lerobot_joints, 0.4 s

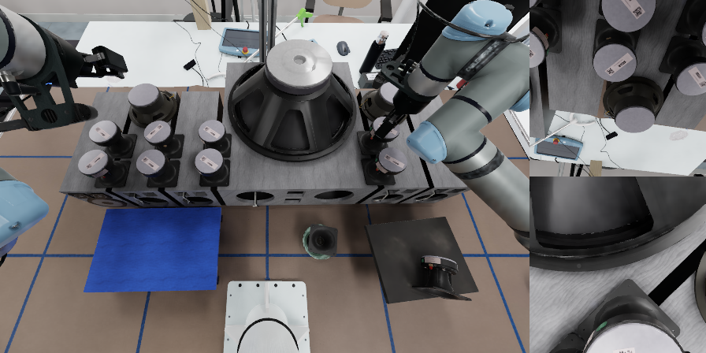R joints 62 -61 112 -115 128 -8, 539 -354 283, 0 -1 -100, 71 -70 0, 81. L joints -57 -126 -141 -52 -93 115, 516 341 496, 59 16 -80, -27 96 0, 87. Camera 165 11 811, 39 -1 -92, -1 -100 1
{"right_j1.pos": 61.5, "right_j2.pos": -60.6, "right_j3.pos": 111.6, "right_j4.pos": -114.7, "right_j5.pos": 127.8, "right_j6.pos": -7.6, "right_grip.pos": 93, "left_j1.pos": -57.5, "left_j2.pos": -126.2, "left_j3.pos": -140.5, "left_j4.pos": -51.6, "left_j5.pos": -93.4, "left_j6.pos": 114.6, "left_grip.pos": 100}

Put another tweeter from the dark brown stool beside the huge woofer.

{"right_j1.pos": 61.0, "right_j2.pos": -61.0, "right_j3.pos": 110.8, "right_j4.pos": -113.1, "right_j5.pos": 127.6, "right_j6.pos": -7.0, "right_grip.pos": 47, "left_j1.pos": -57.5, "left_j2.pos": -126.2, "left_j3.pos": -140.5, "left_j4.pos": -51.6, "left_j5.pos": -93.4, "left_j6.pos": 114.6, "left_grip.pos": 100}
